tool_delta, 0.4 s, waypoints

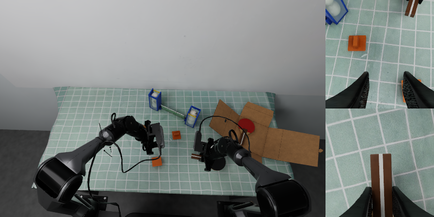R 185 857 226, -25 97 5, 23 1 97, 22. L -14 770 277, 57 82 7, 11 1 -99, 39. Camera 911, 0 87 50, 100 0 0

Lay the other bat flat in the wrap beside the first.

R455559451484499555478 L500500500500500500501
